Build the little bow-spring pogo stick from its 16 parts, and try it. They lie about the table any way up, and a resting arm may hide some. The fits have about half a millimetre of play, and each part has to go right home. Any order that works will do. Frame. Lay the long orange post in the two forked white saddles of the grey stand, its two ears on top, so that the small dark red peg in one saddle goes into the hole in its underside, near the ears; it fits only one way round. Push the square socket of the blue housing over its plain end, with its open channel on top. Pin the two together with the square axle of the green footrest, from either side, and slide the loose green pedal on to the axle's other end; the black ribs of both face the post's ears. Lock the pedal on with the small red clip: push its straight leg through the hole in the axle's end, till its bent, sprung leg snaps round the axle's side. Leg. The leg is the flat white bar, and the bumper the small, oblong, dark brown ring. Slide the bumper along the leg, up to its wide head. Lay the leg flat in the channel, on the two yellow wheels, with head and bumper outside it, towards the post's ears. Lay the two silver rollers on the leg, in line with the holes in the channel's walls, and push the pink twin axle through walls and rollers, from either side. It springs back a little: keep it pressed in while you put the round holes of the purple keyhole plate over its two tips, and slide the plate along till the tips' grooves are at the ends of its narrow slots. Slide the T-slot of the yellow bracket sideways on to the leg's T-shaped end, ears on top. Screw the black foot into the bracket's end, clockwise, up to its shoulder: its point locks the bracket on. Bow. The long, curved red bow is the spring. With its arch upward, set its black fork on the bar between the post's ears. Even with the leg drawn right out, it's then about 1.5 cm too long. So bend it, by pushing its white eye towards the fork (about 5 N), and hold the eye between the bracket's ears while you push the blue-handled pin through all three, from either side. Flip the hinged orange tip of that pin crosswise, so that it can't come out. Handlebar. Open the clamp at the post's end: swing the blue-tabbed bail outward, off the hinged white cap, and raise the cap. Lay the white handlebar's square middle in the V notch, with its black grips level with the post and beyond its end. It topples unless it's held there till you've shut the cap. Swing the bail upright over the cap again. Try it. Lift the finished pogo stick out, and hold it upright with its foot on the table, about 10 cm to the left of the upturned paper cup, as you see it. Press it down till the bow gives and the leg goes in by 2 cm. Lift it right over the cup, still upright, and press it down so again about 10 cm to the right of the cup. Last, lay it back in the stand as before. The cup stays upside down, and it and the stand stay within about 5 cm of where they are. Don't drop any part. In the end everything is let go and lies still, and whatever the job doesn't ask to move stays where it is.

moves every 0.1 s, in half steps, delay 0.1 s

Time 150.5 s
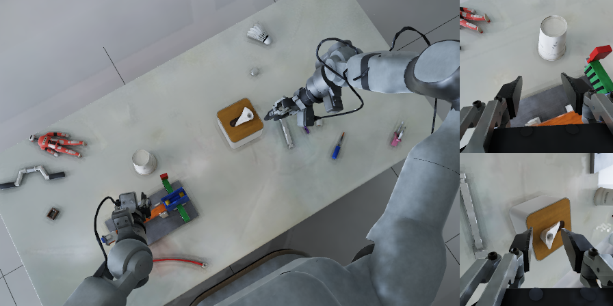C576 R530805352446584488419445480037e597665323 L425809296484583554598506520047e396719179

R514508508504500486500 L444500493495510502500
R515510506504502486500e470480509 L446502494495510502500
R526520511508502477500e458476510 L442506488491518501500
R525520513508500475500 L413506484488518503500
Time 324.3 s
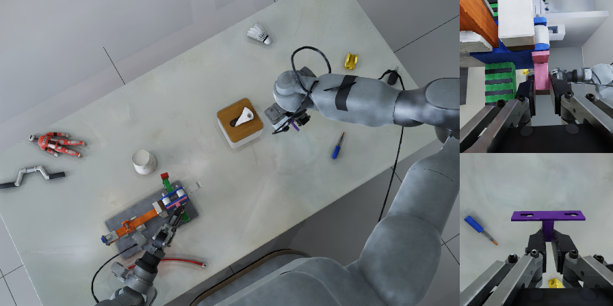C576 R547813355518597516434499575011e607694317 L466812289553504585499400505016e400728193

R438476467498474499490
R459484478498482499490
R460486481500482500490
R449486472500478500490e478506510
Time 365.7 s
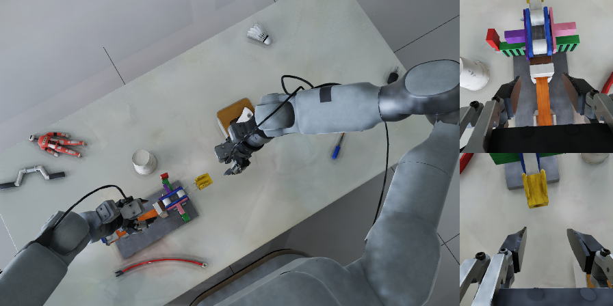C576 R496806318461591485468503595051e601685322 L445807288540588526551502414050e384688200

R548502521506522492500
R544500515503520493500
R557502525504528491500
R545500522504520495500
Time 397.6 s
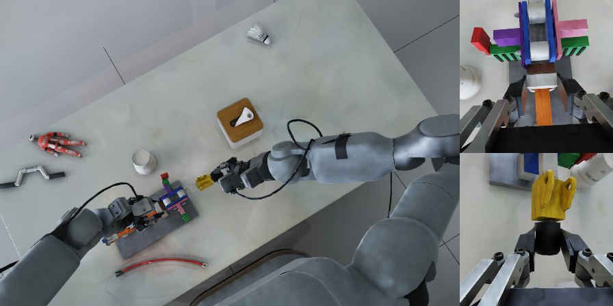C576 R488817312444583503455466582029e612713306 L449816291541588525551501414034e385693206

R493496501468498484500
R493496501469498482500
R492498503469498482500
R492498503467498481500
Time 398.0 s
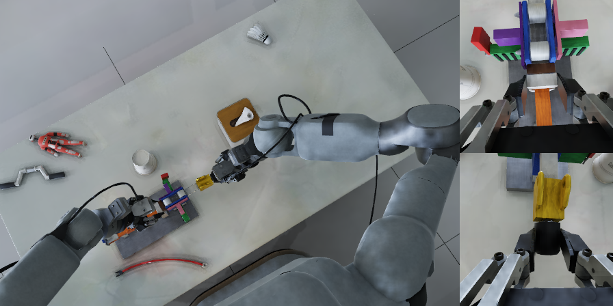C576 R489817311456588481451494587029e604713312 L449816291541588525551501414034e385693206

R492498503467498481500
R492498503469498482500
R492500503469498482500
R493500501469498482500
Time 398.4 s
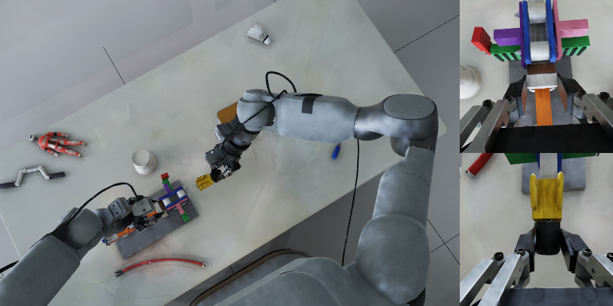C576 R489816311469585458451523584029e591715317 L449816291540588525551501414034e385693206

R493500501469498482500
R493500501467498481500
R493500501467498481500
R493502501467500481500
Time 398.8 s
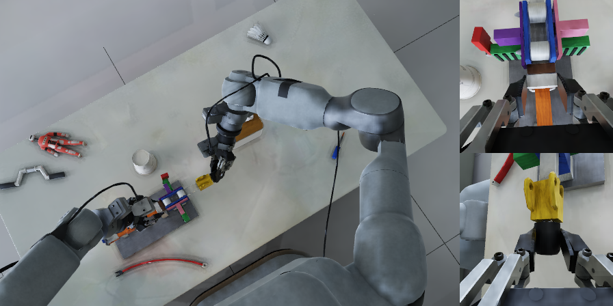C576 R489816310482576437455550574029e576717320 L449816291540588525551501414034e385693206

R492502503482500490500
R494504504e476492505
R495502502e493490506
R496502500
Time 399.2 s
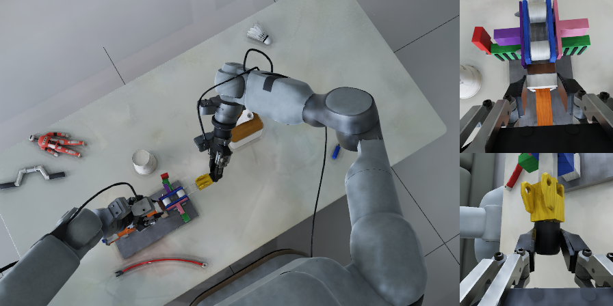C576 R488816310485571431458558570029e567718321 L449816291540588525551501414034e385693206

R496502500
R496502500
R496502500
R496502500
R496502500
R496500500
hold
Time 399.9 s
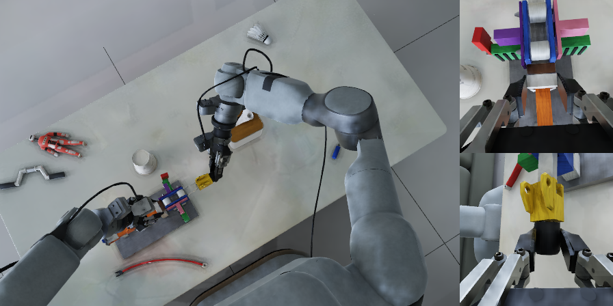C576 R488816310485571432458558570029e566718321 L449816291540588526551501414034e385693206

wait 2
R496500498500500500530
R496500498500500500530
R501500498498500499521
R503500499498500499506
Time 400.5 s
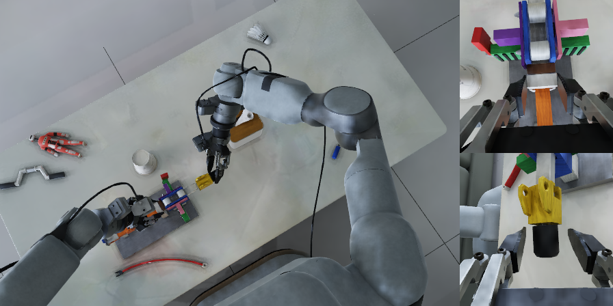C576 R488816311485572432458557570057e566718321 L449816291540588525551501414034e385693206

R502498496
R502498494
R502498494
R506502501513500510500
R511504505526502520500
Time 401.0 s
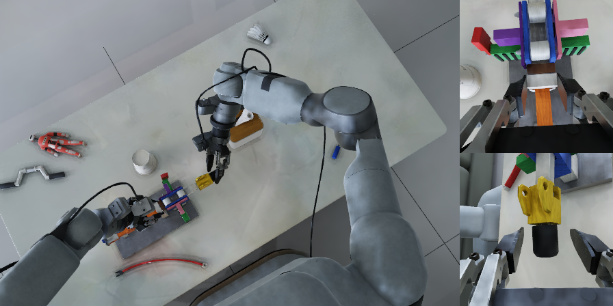C576 R487817312483574436456553573057e570717321 L449816291540588525551501414034e385693206

R511496496529500523500
R501494483528498521500
R495492481528498521500
R500492485530500522500
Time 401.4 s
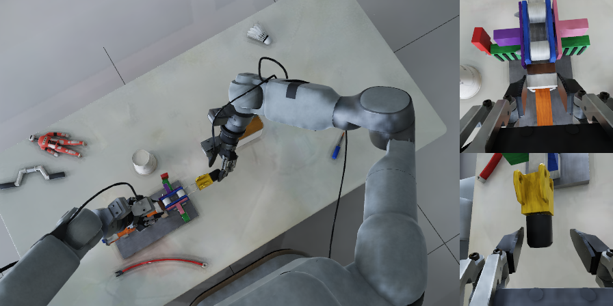C576 R488818314470584455452527583057e587714319 L449816291540588525551501414034e385693206

R502494486530500522500
R499494482531500520500
R498494484531500520500
R501494483531500520500
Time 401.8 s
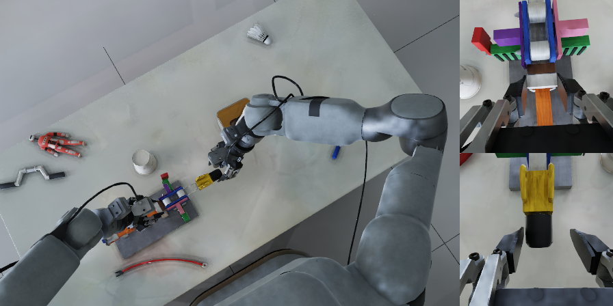C576 R488817315456587478451497587057e601712314 L449816291540588525551501414034e385693206

R502496486531502520500
R502496481529502519500
R504498480529500519500
R507502479530500517500
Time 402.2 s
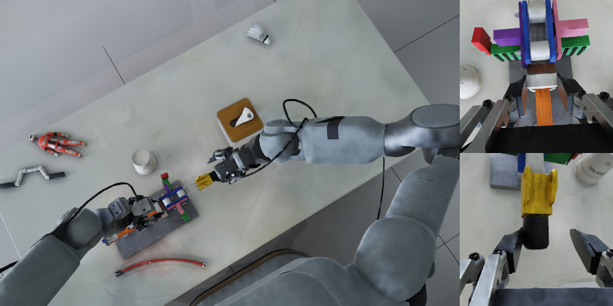C576 R487816316442582501456468584057e610711309 L449816291540588525551501414034e385693206

R509506480528502516500
R507506479528502516500
R508508482530500517500
R510510482530500517500
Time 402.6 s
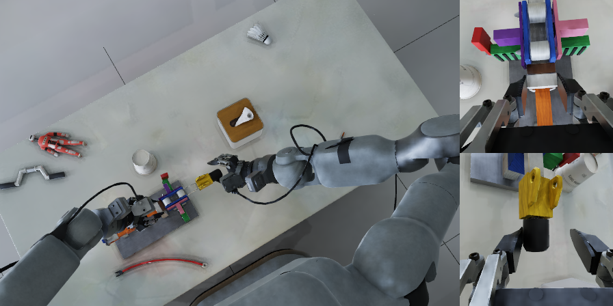C576 R486814316431570521464442573057e615713304 L449816291540588525551501414034e385693206

R512512483528502516500
R512512483528502516500
R511514485529502515500
R511516490530504515500
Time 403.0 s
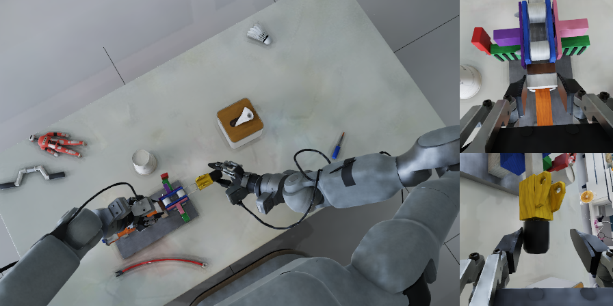C576 R486813315423551538475421557057e616718299 L449816291540588525551501414034e385693206

R509516489530504515500
R512518488529502515500
R510516491530502515500
R511516494531504513500
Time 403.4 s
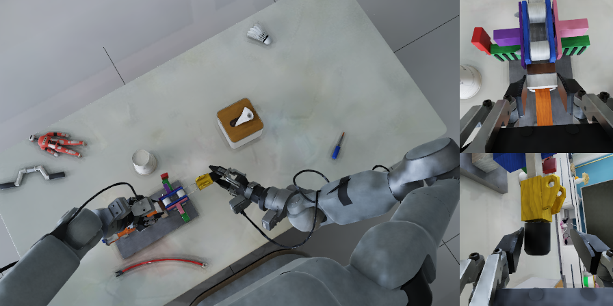C576 R486812315418529550489407536057e613727295 L449816291540588525551501414034e385693206

R510518491530504515500
R509516493532502516500
R509518499533504514494
R508514506533506514494
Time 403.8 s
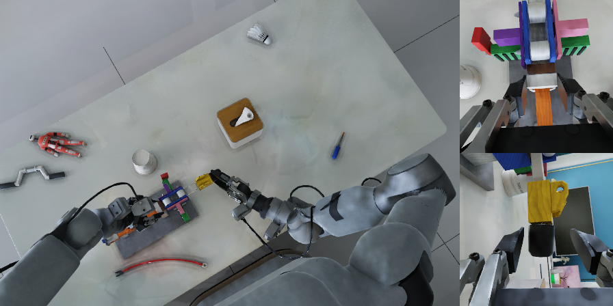C576 R487812313417504555503401512056e607737289 L449816291540588525551501414034e385693206

R507514503518504508494
R509516504
R507506505501500498487
R504502502498500499487
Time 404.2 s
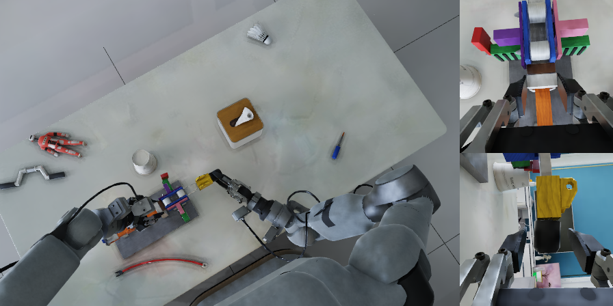C576 R487814313417496556507400504048e603742286 L449816291540588525551501414034e385693206

R504502502499500497487
R503502503499500497487
R501502503500500500487
R502502501500500500487
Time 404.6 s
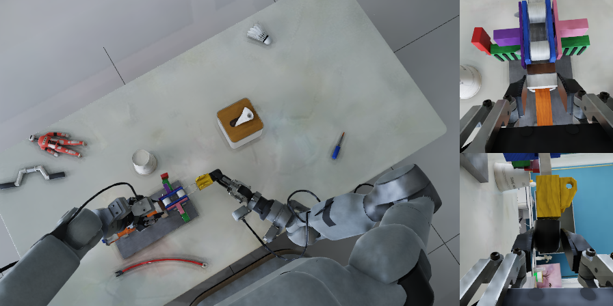C576 R488814314417497556507400504030e603742286 L449816291540588525551501414034e385693206

R503502499500500500487
R503502499500500500494
R503504499498500499494
R501504498499500497494
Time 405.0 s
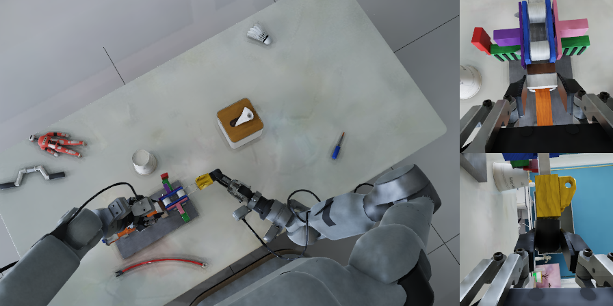C576 R488814314417496556507400504030e603742286 L449816291540588525551501414034e385693206

R502504501499502497504
R502502501
hold
hold
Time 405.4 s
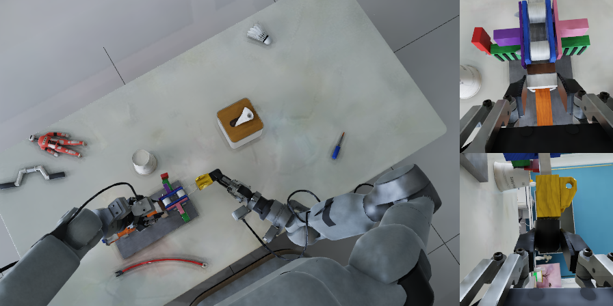C576 R488814314418497557506400504030e604742286 L449816291540588525551501414034e385693206

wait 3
R501500498502502496500
R501498498503504493500
R501500498488502488500
R500502500472498484500
R498498499467498481500
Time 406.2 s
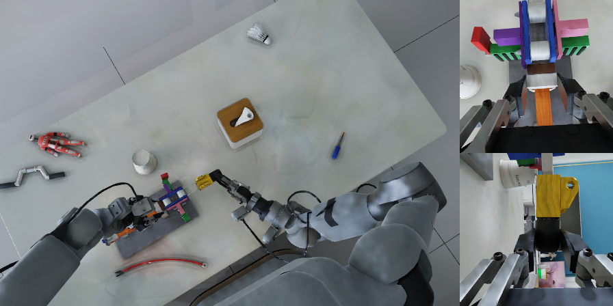C576 R488814314418509557498401513030e607738288 L449816291540588525551501414034e385693206

R499498497467498481500
R499498497467498481500
R499498497465498480500
R499498497465498480500
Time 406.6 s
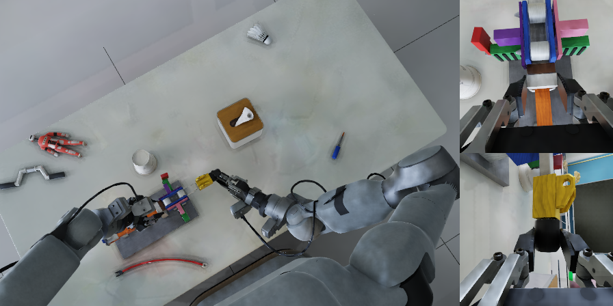C576 R488815314421535551483409537030e613727294 L449816291540588525551501414034e385693206

R499496497466498483500e521458516
R499496497468498484500e519464512
R498496499469498482500
R497496501467498481500
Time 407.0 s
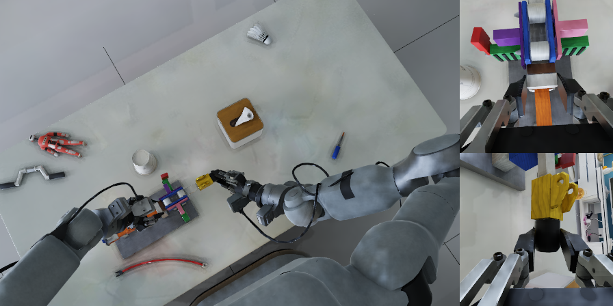C576 R488816313427557538471424558030e616719298 L449816291541588525551501414034e385693206

R497496501467498481500
R499496502469498482500
R499496502469498482500
R499496502469498482500
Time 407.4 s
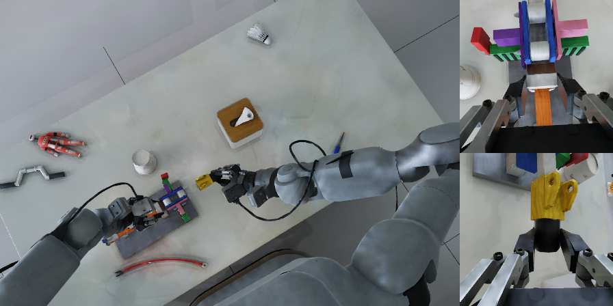C576 R488816313437575520461446575030e615714303 L449816291541588525551501414034e385693206

R498498504469498482500
R497498503467498481500
R498498506467498481500
R498498506469498482500
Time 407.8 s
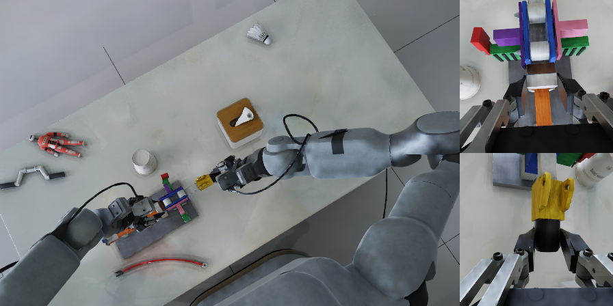C576 R488816312448585499454473584030e610713308 L449816291541588525551501414034e385693206

R498500506469498482500
R498502506467498481500
R498502506467498479500
R498502506469500480500
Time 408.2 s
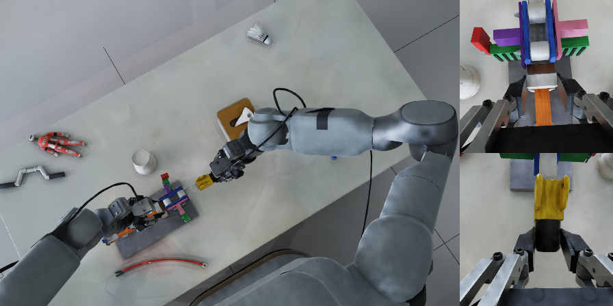C576 R488816311461589476450501587030e600713314 L449816291541588525551501414034e385693206

R498502506469500480500
R500504504467498479500
R500504504467498479500
R501506507481500488504
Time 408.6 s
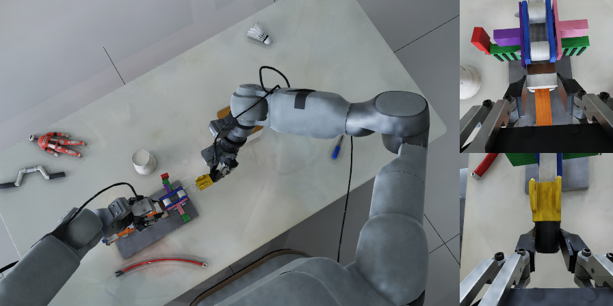C576 R488816311474585454451529582029e589714318 L449816291540588525551501414034e385693206

R501506507
R501506503
R501506503
R501506503
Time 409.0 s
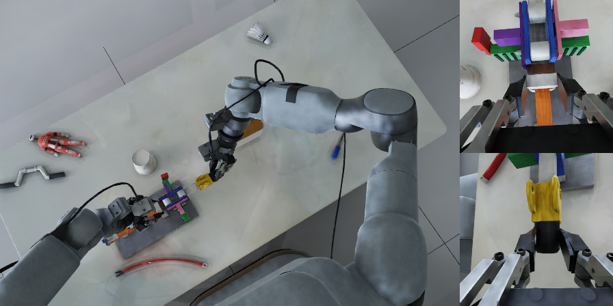C576 R488816311475584452452532581029e585715319 L449816291540588525551501414034e385693206

R501506503
R501506503
R501504503
R501504503
R501504503
R501504503
R501504503
R501504503
R501504503502500501514 L500500500500500500514
R501504503502500501514 L500500500500500500514
R503502499500500500510 L500500500500500500512
R503502497
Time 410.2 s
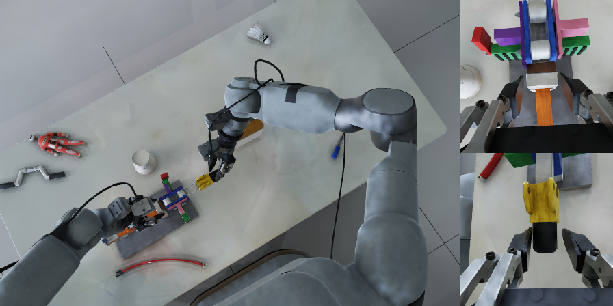C576 R488816312475584453452531582041e585715319 L449816291540588525551501414046e385693206

R503502497
R503502497
R503500497
R503500497
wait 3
R508484508 L492482494
R512466518 L483466488
R517454531 L474454480499502502500
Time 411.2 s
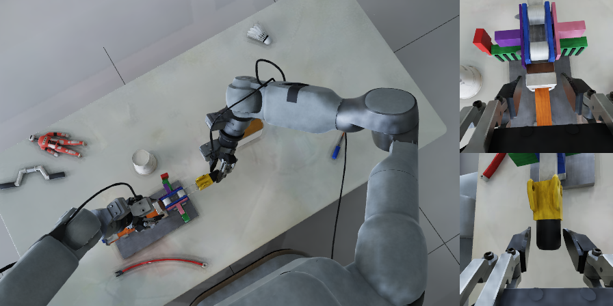C576 R490814313475584452452532581041e587713320 L448813290541588525551501414046e385691204

R519452532504500502500 L472448473498504504500
R537464531508494501500 L478468456499512508500
R554476527511488500500 L485492439497520512500
R564486523512488498500 L492502429495522511500
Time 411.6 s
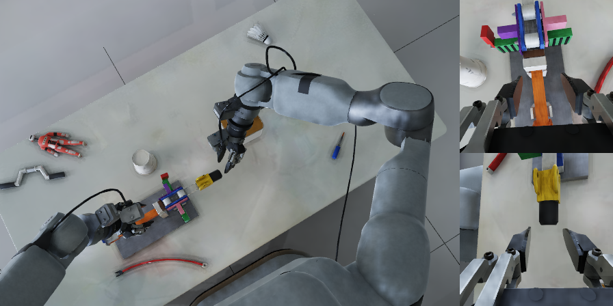C576 R498807318477586455448528581041e593708320 L443807282537590521543503410046e384685197

R568494519512488497500 L495510435495522511500
R570496515512486498500 L499518436495522511500
R568498514512486498500 L502522435495522511500e501506483
R570500515512486498500e536466492 L502528435495522511500e502510486
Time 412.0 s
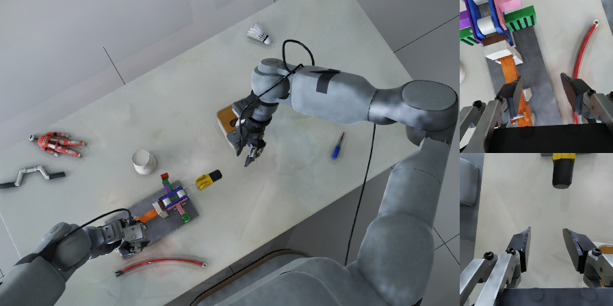C576 R513807322483590461441522578041e601702318 L442810269531594513527504404046e383684194

R569502512512486498500e537466490 L506534435493522510500
R572504516512486497500 L507536433493522512500
R569504512512486497500 L514550447494518508483
R567504511512486498500 L519562460496514505483
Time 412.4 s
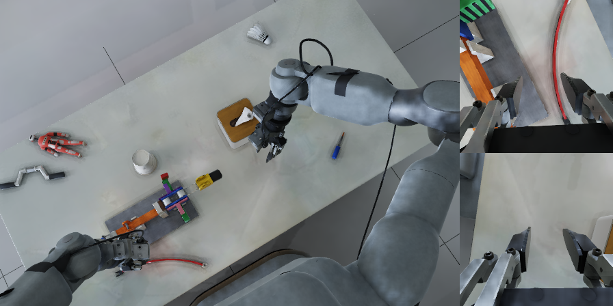C576 R528808325488594468434517573041e609697315 L443817258525597506512503401042e384686195

R565504511512486498500 L516570463496510505488
R541502507507492499500 L509546474496506505500
R539502506507492499500 L503518484
R555506513512488498500 L499504497e500508489
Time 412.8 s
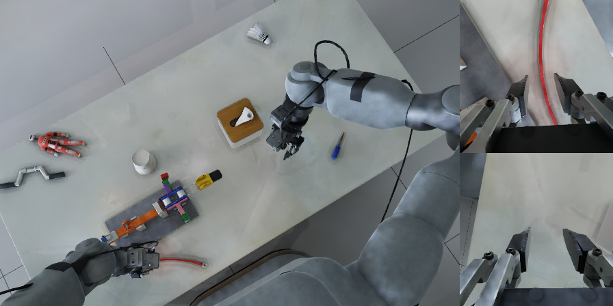C576 R538809327491596473428513568041e616693311 L446826254523597503507502400031e384690199

R572508514512486498500 L497502497e500508489
R539504506506492501500
R539506506507492499500
R555510509512488498500
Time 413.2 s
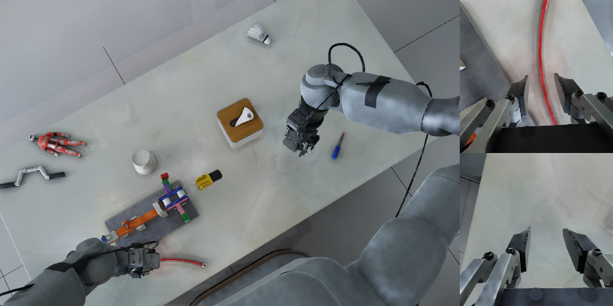C576 R549810330494598480423508563041e621691307 L446826254523597503507502400031e384691199

R574514510512488498500
R541508500505492498500
R540508502505492498500
R555512509510488498500
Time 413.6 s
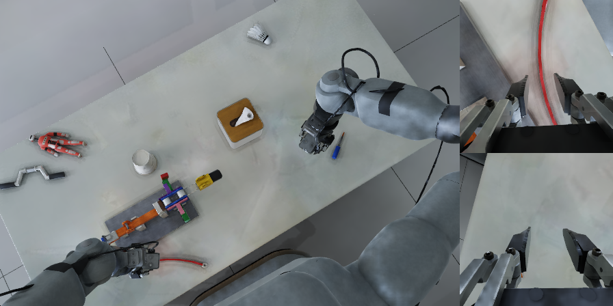C576 R559812332496599486418505558041e627688302 L445826254523597503507501400031e384691199

R575516508511488496500
R569520506510486498500
R565522506512488498500
R561520505510490498500
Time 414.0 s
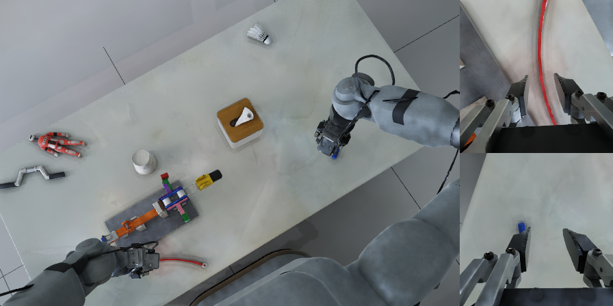C576 R574816335499600495414502550041e631685297 L445826254523597503507501400031e384691199

R542514499505492498500
R528520501503494499500
R519526502
R519526502503498499500
